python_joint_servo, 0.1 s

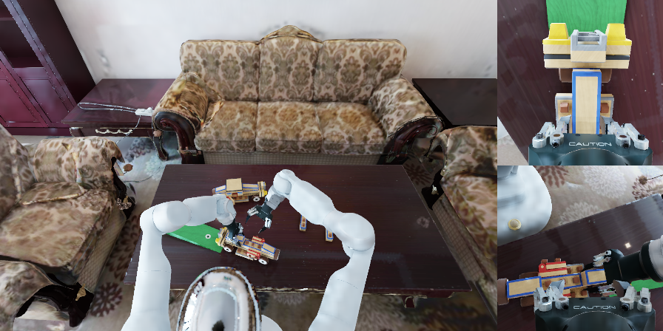R joints 33 63 -73 62 28 38 -72, 542 -30 222, -21 48 -85, 46 82 35, 74. L joints -43 -84 122 -63 109 5 -47, 543 28 74, -10 -31 -95, 95 -32 0, 42. Camera -81 -59 1262, 70 4 -71, 3 -100 -3
right.servo_j([0.573, 1.106, -1.274, 1.076, 0.489, 0.659, -1.260])
right.gripper.move(0.074)
left.servo_j([-0.749, -1.459, 2.133, -1.092, 1.910, 0.079, -0.827])
left.gripper.move(0.042)

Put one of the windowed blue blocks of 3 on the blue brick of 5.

right.gripper.move(0.076)
left.servo_j([-0.749, -1.458, 2.134, -1.097, 1.911, 0.078, -0.827])
left.gripper.move(0.043)
